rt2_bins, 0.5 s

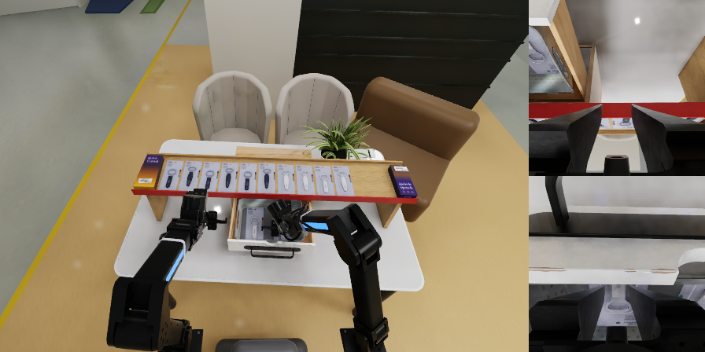R 392 -58 136, 39 -2 -92, 4 100 0, 28. L 369 228 279, 64 -3 -77, 5 100 1, 31. Camera -116 57 1095, 63 -4 -77, -2 -100 3

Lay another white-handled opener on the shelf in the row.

0 128 128 144 127 142 128 255 128 128 128 128 128 128 157
